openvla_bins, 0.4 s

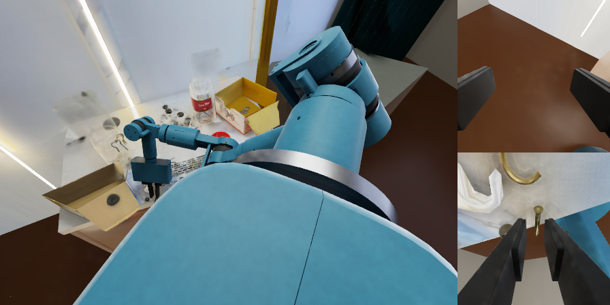R -301 170 884, -5 90 43, 99 9 -6, 17. L -665 633 526, -67 13 73, 45 -71 54, 72. Base. Head -63 54. Camera 841, 0 -58 -81

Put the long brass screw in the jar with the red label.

128 133 130 128 128 128 60 128 128 128 128 128 128 255 128 128 128 128 128
